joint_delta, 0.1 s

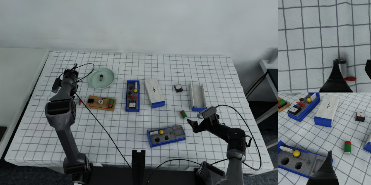R joints -28 53 -28 59 56 -89, 238 -246 167, 65 44 -62, 55 -84 -1, 70. L joints 13 115 -87 18 59 -85, 403 447 63, 5 30 -95, 100 -5 4, 47. Camera -133 21 928, 55 2 -83, 5 -100 1

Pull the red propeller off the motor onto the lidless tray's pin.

R500500500500500500501 L497506495485520488501
